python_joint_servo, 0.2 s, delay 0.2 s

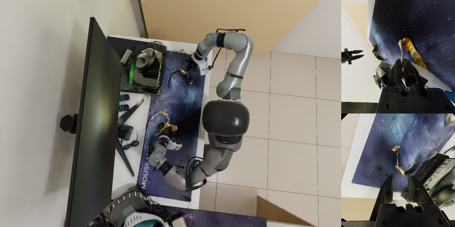R joints -50 -124 76 -9 -8 -43 19, 168 -296 105, 23 21 -95, 79 52 31, 27. L joints -64 51 -52 11 74 -71 6, 223 28 45, -15 -72 -68, 41 58 -71, 5. Camera 198 135 1058, 3 -18 -98, -99 -17 0
right.servo_j([-0.867, -2.156, 1.323, -0.151, -0.141, -0.752, 0.333])
right.gripper.move(0.027)
left.servo_j([-1.112, 0.895, -0.901, 0.190, 1.288, -1.246, 0.102])
left.gripper.move(0.005)

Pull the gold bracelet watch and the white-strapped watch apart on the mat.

right.gripper.move(0.028)
left.servo_j([-1.112, 0.901, -0.883, 0.193, 1.322, -1.242, 0.155])
left.gripper.move(0.000)
